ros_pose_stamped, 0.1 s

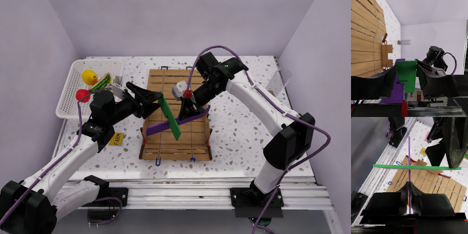R 236 -5 235, -34 77 -54, 89 44 7, 4. L 291 81 260, 69 -70 -17, 3 -20 98, 61. Camera -118 14 850, 50 0 -87, 0 -100 0
right_pose: {position: {x: 0.2357, y: -0.0046, z: 0.2347}, orientation: {x: -0.449, y: -0.754, z: -0.279, w: 0.390}}
right_gripper: {position: 0.0045}
left_pose: {position: {x: 0.2906, y: 0.0814, z: 0.2595}, orientation: {x: 0.723, y: 0.245, z: 0.280, w: 0.582}}
left_gripper: {position: 0.0614}

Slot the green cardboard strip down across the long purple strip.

right_pose: {position: {x: 0.2359, y: -0.0048, z: 0.2347}, orientation: {x: -0.449, y: -0.754, z: -0.279, w: 0.390}}
right_gripper: {position: 0.0000}
left_pose: {position: {x: 0.2883, y: 0.0805, z: 0.2605}, orientation: {x: 0.722, y: 0.246, z: 0.278, w: 0.584}}
left_gripper: {position: 0.0485}
